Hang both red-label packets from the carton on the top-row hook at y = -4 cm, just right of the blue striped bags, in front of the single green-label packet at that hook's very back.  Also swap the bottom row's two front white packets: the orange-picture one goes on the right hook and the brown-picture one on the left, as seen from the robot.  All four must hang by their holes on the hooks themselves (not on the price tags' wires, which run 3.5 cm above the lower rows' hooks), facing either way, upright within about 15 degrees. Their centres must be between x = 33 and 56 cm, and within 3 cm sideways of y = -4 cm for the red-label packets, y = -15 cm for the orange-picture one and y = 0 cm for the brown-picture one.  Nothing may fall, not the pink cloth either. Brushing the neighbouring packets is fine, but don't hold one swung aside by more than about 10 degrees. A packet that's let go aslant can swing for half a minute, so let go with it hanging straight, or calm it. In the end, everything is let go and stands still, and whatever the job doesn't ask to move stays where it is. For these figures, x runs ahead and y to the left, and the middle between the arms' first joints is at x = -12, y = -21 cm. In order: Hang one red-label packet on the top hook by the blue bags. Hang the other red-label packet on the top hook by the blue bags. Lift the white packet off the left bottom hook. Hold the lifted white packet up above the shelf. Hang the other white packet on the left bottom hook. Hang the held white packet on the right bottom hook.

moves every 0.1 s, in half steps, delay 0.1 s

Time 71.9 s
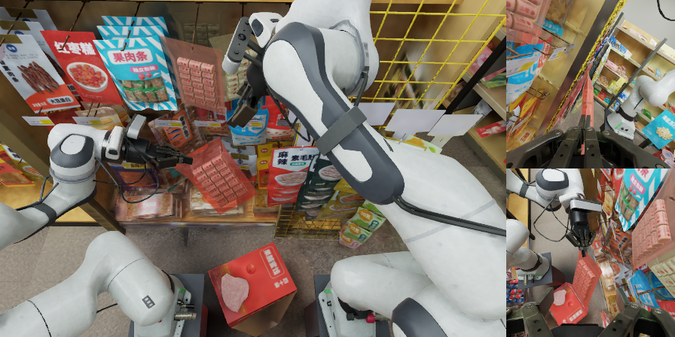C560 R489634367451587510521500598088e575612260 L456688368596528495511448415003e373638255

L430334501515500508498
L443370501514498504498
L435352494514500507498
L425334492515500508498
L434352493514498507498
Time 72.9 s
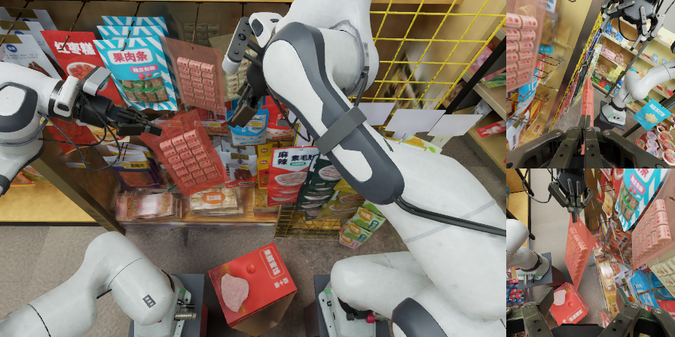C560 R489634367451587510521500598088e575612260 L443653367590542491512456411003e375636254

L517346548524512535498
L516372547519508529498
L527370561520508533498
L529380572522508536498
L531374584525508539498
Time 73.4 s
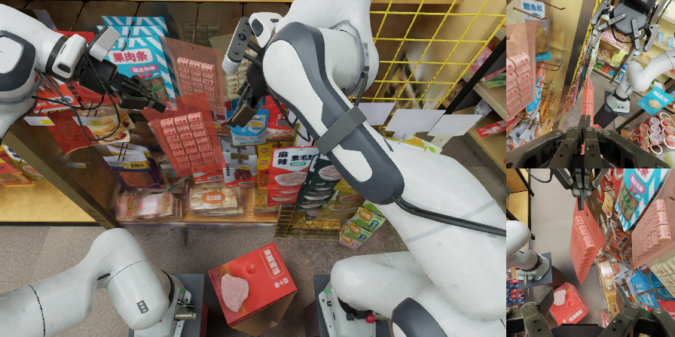C560 R489634367451587510521500598088e575612260 L448638372582555487510465407003e376630265

L527390595526504531498
L521408600524502522498
L504428588519498513498
L485444578518498506498
L473448564516498500498
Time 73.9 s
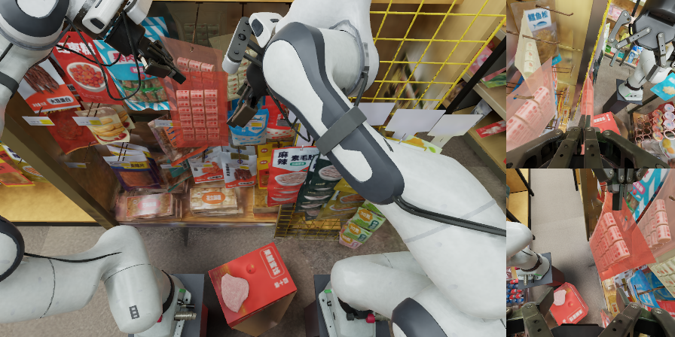C560 R489634367451587510521500598088e575612260 L460630388569572488510475404003e388618285

L470446554516498497498
L472444544515496496498
L476440531513496494498
L478438526513496494498
L479438528513496494498
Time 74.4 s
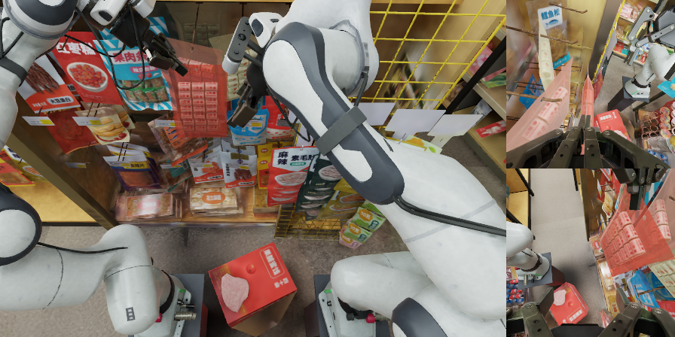C560 R489634367451587510521500598088e575612260 L459632396567573489510477403003e392616291

L479438528513496494498
L480438530512496493498
L482438528512498493498
L482438528512498493498
L482436525512498493498
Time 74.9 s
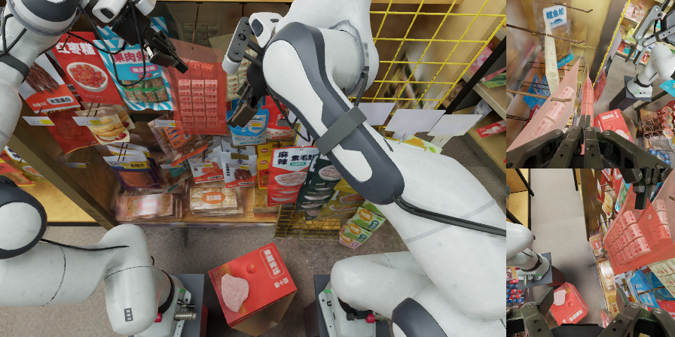C560 R489634367451587510521500598088e575612260 L458633400567574490510478403003e394616293

L483434520512496493498
L483434514511496491498
L482432510511496491498
L482432507511498491498
L482432507511498491498
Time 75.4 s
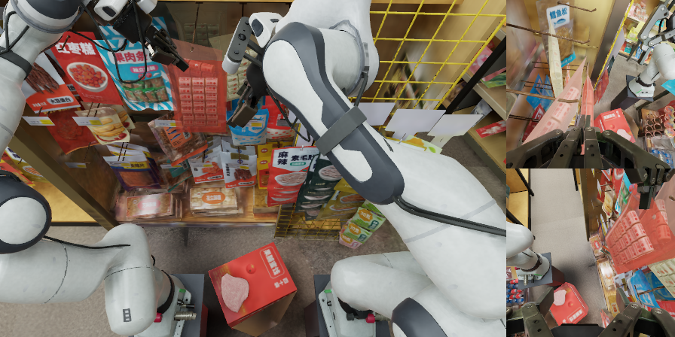C560 R489634367451587510521500598088e575612260 L459634402566574490510478403003e395615295

L482434507511498491498
L485440504508498491498
L488456502506498492498
L494474500503500495498
L499490498
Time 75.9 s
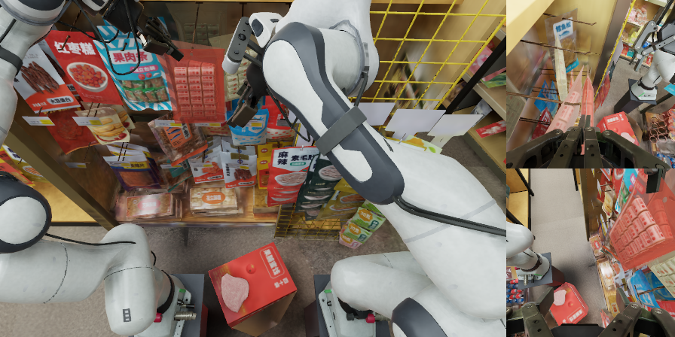C560 R489634367451587510521500598088e575612260 L456626403568573494511482402003e395615295

L502500496
L502504496
L502502496
L502502496
L500502497
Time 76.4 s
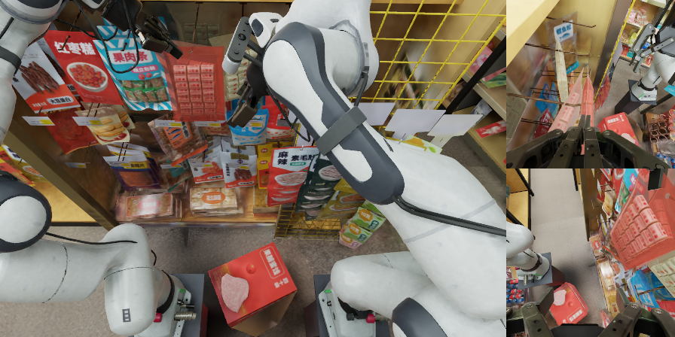C560 R489634367451587510521500598088e575612260 L456625403569572494511482402003e395615295

L500502497
L500502497
L502502496
L502502496
hold
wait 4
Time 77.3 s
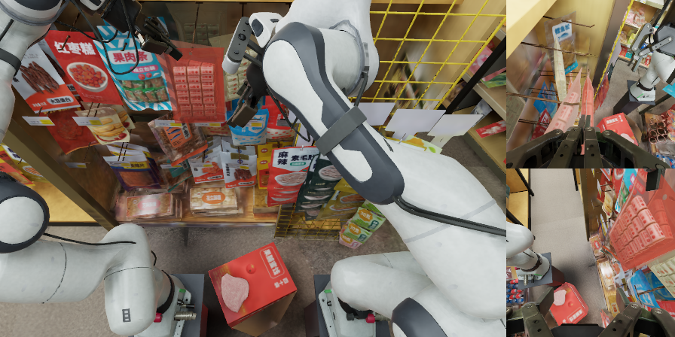C560 R489634367451587510521500598088e575612260 L456625402569572493510482402003e394616295

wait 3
L498500504
L498500504
L497500503
hold
hold
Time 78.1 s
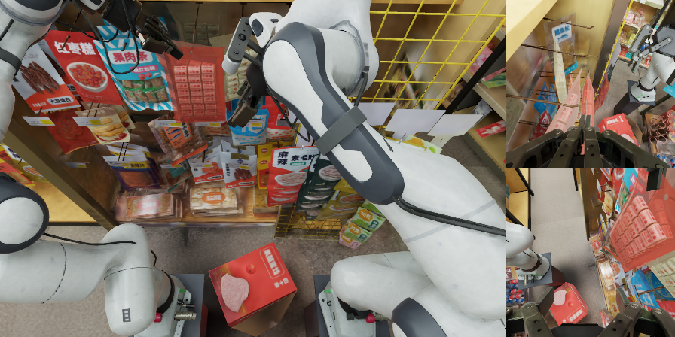C560 R489634367451587510521500598088e575612260 L457625402569572494510482402003e394616295

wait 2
L496502501
L494502502
L495502504
L494504508
L495504512
L496504517
L498502520
L501500523
L503498526
L503498526504500502498
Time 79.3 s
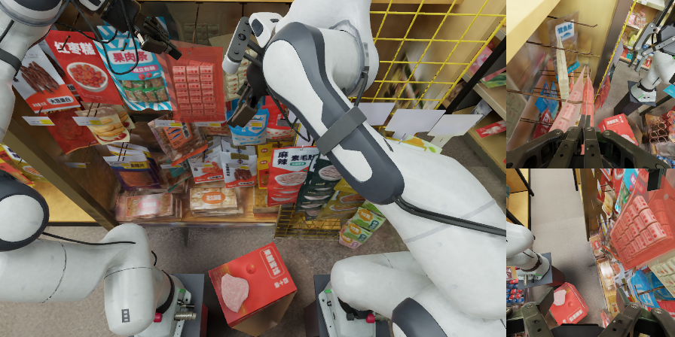C560 R489634367451587510521500598088e575612260 L455626404570571494511481402003e393616296

L502498527505500503498
L502500527509500505498
L502506530514502504498
L501510533518504503498
L502516530518510503498
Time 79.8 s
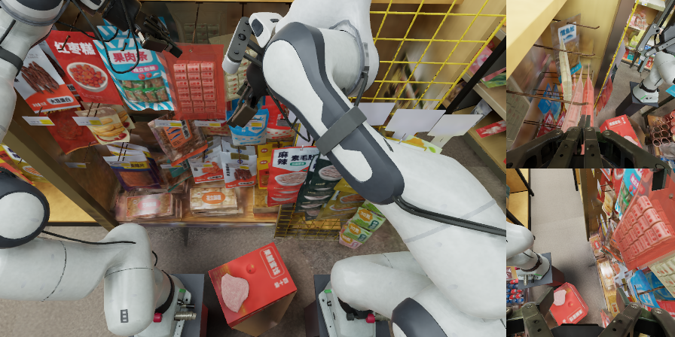C560 R489634367451587510521500598088e575612260 L456626406571570496510484402003e393616297

L500518521517512504498
L497516518515512503498
L499514517511508504498
L497512515508506504498
L497512515505504503498
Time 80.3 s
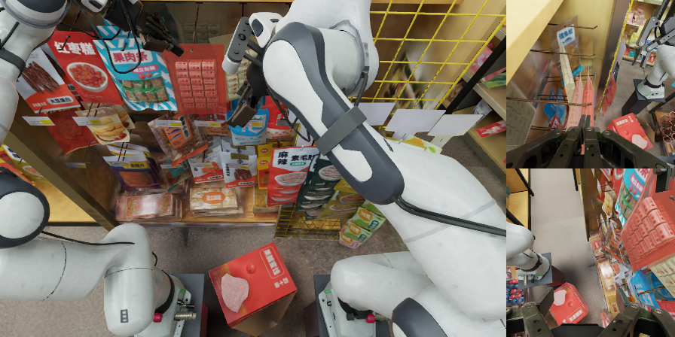C560 R489634367451587510521500598088e575612260 L456627408571570497505491401003e393616297

L497512515505502503498
L497510515505502503498
L499510514505500503498
L498508510
L497504505
